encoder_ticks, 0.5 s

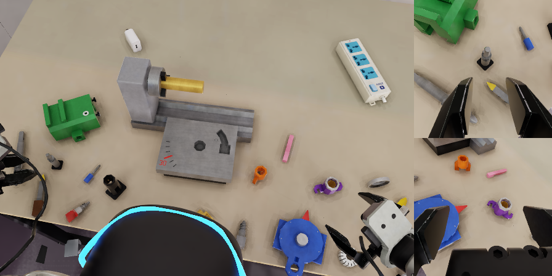R joints 3 -57 -21 -4 22 12 69, 270 -232 112, 54 63 -55, 82 -54 19, 82. L joints 2 67 24 32 -20 12 -77, 202 388 64, 57 -36 -74, -51 -86 3, 37. Camera 46 -38 710, 44 13 -89, 28 -96 0
2080,1403,1811,1997,2301,2186,2834,82,2071,2806,2315,2415,1821,2182,1175,37

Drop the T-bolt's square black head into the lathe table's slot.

2080,1403,1811,1997,2301,2186,2834,82,1969,2730,2241,2474,1867,2118,1233,36
